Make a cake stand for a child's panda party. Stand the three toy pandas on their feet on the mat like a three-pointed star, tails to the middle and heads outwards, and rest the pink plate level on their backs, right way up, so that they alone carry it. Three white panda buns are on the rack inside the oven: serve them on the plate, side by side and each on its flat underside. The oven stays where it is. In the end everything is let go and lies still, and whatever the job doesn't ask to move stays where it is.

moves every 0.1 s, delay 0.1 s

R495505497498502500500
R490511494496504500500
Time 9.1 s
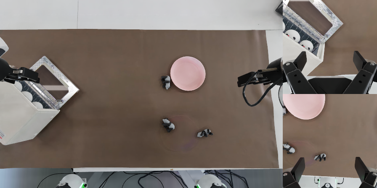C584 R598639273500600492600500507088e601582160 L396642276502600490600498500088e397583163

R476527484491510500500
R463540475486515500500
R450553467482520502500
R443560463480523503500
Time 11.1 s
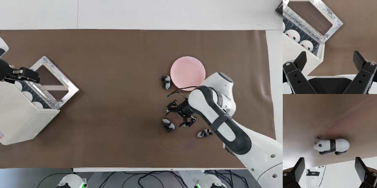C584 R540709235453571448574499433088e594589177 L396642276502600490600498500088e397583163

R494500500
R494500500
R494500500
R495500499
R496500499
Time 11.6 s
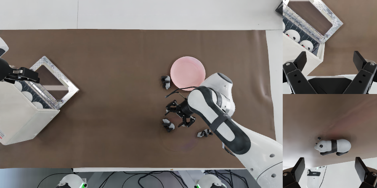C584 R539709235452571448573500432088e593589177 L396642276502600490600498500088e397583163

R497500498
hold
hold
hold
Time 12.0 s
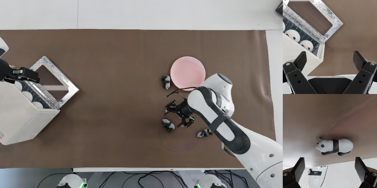C584 R538710235451570449573501432088e593589177 L396642276502600490600498500088e397583163

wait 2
R501500497
R500501494
R500502493
R499502491
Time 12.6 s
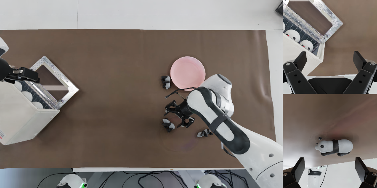C584 R538710234451570448573501432088e593589177 L396642276502600490600498500088e397583163

R499502491
R499501491
R498501492
R498502492
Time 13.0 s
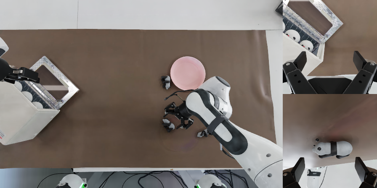C584 R538712232451570448573501432088e593589177 L396642276502600490600498500088e397583163

R498502493
R498502493
R497503494
R497503494
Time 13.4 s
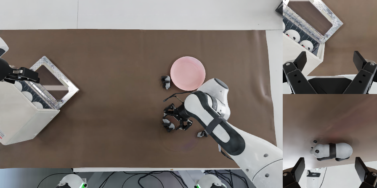C584 R537714230451570448573501432088e593589177 L396642276502600490600498500088e397583163

R497504495
R497504495
R497504495
R497505496
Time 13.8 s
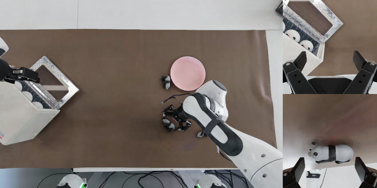C584 R536716229451571449573501432088e592589176 L396642276502600490600498500088e397583163

R497507496
R498505498
R499506499
R499507500
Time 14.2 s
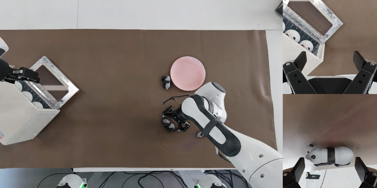C584 R535717228451571449573501432088e592589176 L396642276502600490600498500088e397583163

R498508500
R498510500
R498511501
R498512501
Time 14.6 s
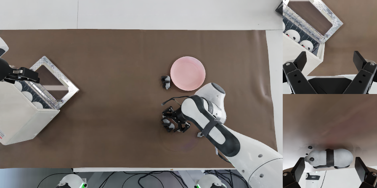C584 R535718227451571449573501432088e592589177 L396642276502600490600498500088e397583163

R498513502
R498514502
R498514502
R497514502
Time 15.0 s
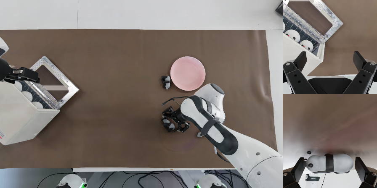C584 R536721227451571450573501431088e592590178 L396642276502600490600498500088e397583163

R497513502
R497513503
R500500500500500500500
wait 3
R499499501
R498497502499499500500
R498497502
R498497502
R498497502499499500460
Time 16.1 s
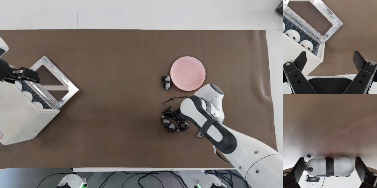C584 R536721227451571450573501431088e591590178 L396642276502600490600498500088e397583163

R498497502499499500460
R498497502499499500460
R499500502499499500460
R500500502499499500460
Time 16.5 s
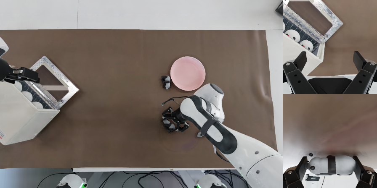C584 R535721227451571449573502432080e591590178 L396642276502600490600498500088e397583163

R500500502499500500460
R500500502
hold
hold
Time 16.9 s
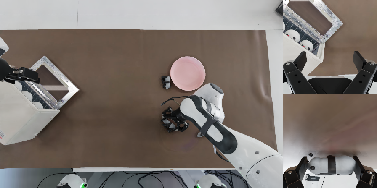C584 R535720228451571449573502432080e591590178 L396642276502600490600498500088e397583163

hold
R501502501
R502501501
R502500500
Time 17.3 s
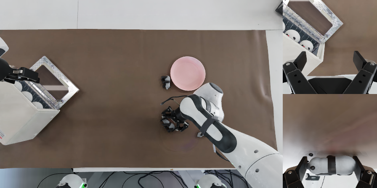C584 R535721228451570449573502432080e591590179 L396642276502600490600498500088e397583163

hold
R502500500
R502500500
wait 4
R501492499
R501484499
R498463500501498498490
R496443501503497497490
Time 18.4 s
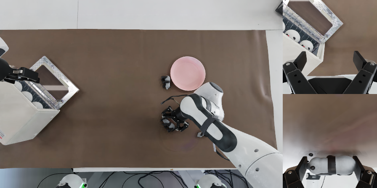C584 R535719228451569447573500432080e591590178 L396642276502600490600498500088e397583163

R480440502510488491490
R464445501517481485490
R447463499523474482490
R437479498526471482490
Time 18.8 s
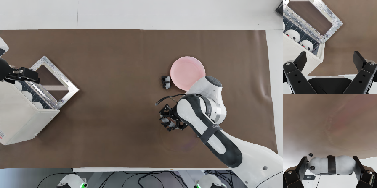C584 R528704230468580449583497444080e590587172 L396642276502600490600498500088e397583163

R435492502528471484490
R438499507529471486490
R439501511529471489490
R437502513529471491490
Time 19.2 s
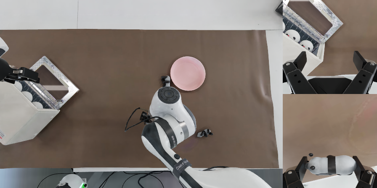C584 R511701230498595470596493471080e583587167 L396642276502600490600498500088e397583163

R434503513529470493490
R432503512530470495490
R431502510530470498490
R430501508530470500490
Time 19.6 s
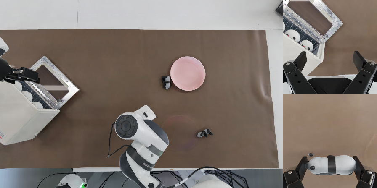C584 R494701234511599503599489499080e576588166 L396642276502600490600498500088e397583163

R430500507530470502490
R430499506530469504490
R430499504529469506490
R431499503529469508490
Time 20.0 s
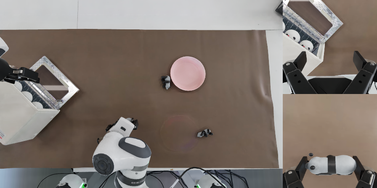C584 R475700238504592538596485525080e570591166 L396642276502600490600498500088e397583163

R432500501528469510490
R432501499527468512490
R444513495520473511490
R454524492515478509490
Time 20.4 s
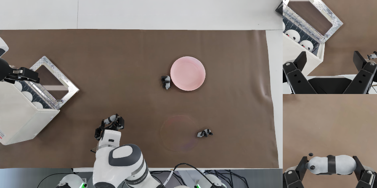C584 R457700241481575563586482547080e564594166 L396642276502600490600498500088e397583163

R468533491507486506490
R476537490503491504490
R482530490500494502490
R485522489499495502490
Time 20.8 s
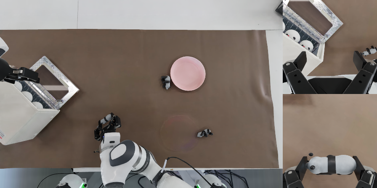C584 R453710242473570566582481554080e559598169 L396642276502600490600498500088e397583163

R486514489498496502490
R487510489498496503490
R488508489498496502490
R489509488498496502490
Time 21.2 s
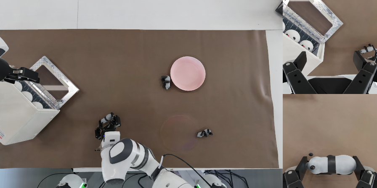C584 R452714242472570566582481554080e557601170 L396642276502600490600498500088e397583163

R489510488498496502490
R489511488498496502490
R489510488498497502490
R489509488498497502490
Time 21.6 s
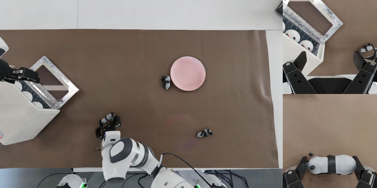C584 R452716242472570566582481554080e556601170 L396642276502600490600498500088e397583163

R488506487499496502490
R489505488499496502490
R489504488499496502490
R490503488498497502490
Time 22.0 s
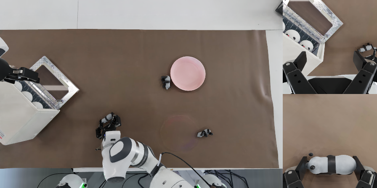C584 R452717242472570566582481554080e555602171 L396642276502600490600498500088e397583163

R490502488498497502490
R490502488498497502490
R491502489498497502490
R494502493
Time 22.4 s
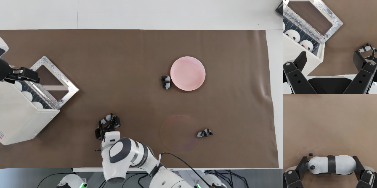C584 R450717240470570565581483556080e555602170 L396642276502600490600498500088e397583163

R497501497
hold
hold
hold
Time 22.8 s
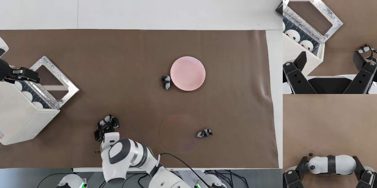C584 R449718239469570564580484557080e554602170 L396642276502600490600498500088e397583163

hold
hold
R501500500500500500514
R501500500500500500508
R501500500500500500508
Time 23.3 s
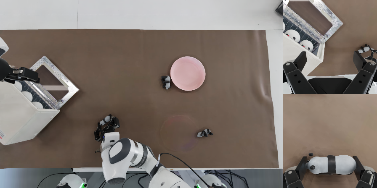C584 R449718239469570564580484557083e554602170 L396642276502600490600498500088e397583163

R501500500500500500505
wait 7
R501499498
R502497497
R504491491
R507485486
R513464483499502499500
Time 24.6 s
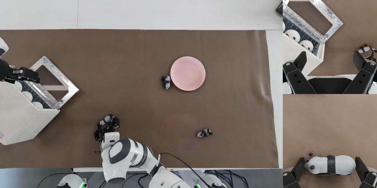C584 R449717239468570564580484557088e555601170 L396642276502600490600498500088e397583163

R519442481498505498500
R542441487491516495500
R563448494486526492500
R579462498481532491500
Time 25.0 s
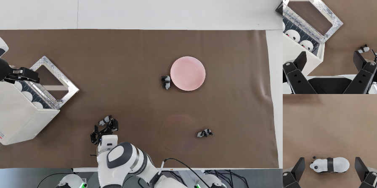C584 R452704238476574563587488548088e561596166 L396642276502600490600498500088e397583163

R584474499478534492500
R584481499475535495500
R581483498474535497500
R578484498474535500500
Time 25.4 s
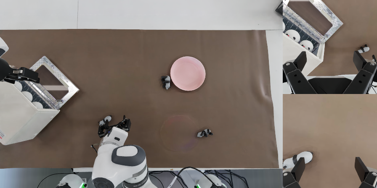C584 R474697242501587548599491514088e570590163 L396642276502600490600498500088e397583163

R575483497475535502500
R570485499476535505500
R566487501478535507500
R562490506479536509500
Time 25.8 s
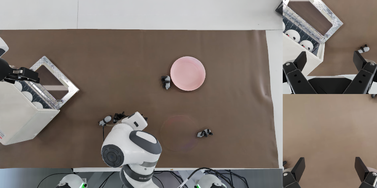C584 R495693247511596525597495477088e577587163 L396642276502600490600498500088e397583163

R559493509481537510500
R554497513483539511500
R550500515484540512500
R545503519486541513500
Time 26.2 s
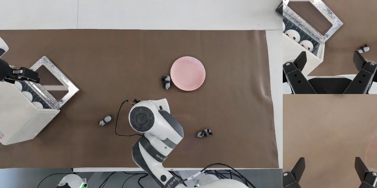C584 R513693256507600507581499441088e582586165 L396642276502600490600498500088e397583163

R541506523488541513500
R537511527490541513500
R533516532491541513500
R530520537493541514500
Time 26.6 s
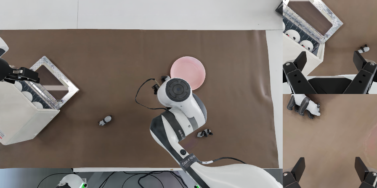C584 R529695266497600499549501413088e585587169 L396642276502600490600498500088e397583163

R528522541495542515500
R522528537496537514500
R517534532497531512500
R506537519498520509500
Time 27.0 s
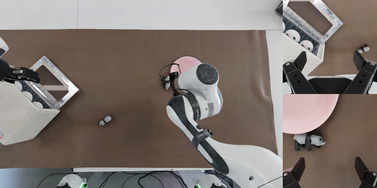C584 R541703279485599501511503401088e587589175 L396642276502600490600498500088e397583163

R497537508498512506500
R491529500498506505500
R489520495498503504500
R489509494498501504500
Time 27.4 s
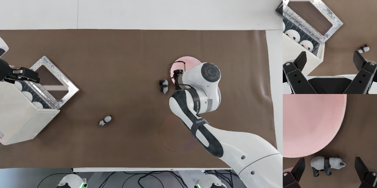C584 R543713283483599502501502400088e586593181 L396642276502600490600498500088e397583163

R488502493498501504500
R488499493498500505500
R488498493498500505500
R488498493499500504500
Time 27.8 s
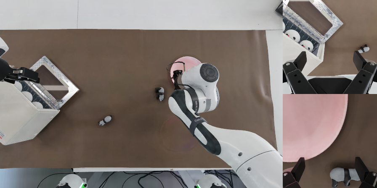C584 R543714283483599502500502400088e585593182 L396642276502600490600498500088e397583163

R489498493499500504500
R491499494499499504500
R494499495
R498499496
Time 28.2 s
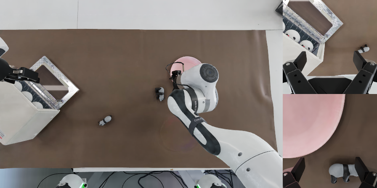C584 R540714282479598501500501400088e585593182 L396642276502600490600498500088e397583163

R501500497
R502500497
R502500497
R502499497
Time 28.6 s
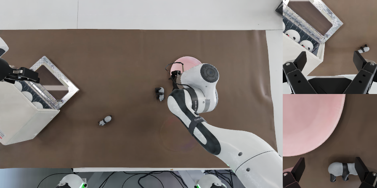C584 R540714282479598501501501400088e585593181 L396642276502600490600498500088e397583163

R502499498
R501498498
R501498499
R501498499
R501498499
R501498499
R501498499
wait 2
